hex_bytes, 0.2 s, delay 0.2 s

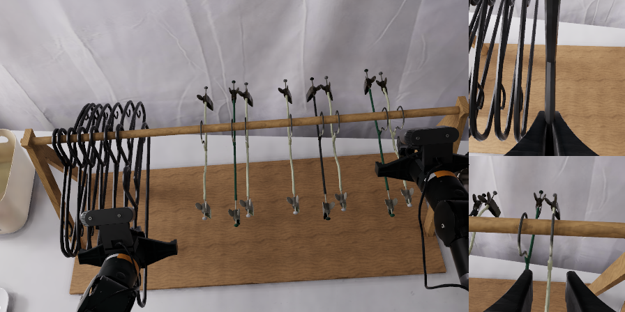R 269 723 498, -7 40 91, 100 0 7, 25. L -239 767 355, -8 65 75, 100 2 8, 3. Camera 1075, -6 83 56, 100 8 0

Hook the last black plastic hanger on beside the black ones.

800800800800800800BC08448048387EF7C97F8FFF
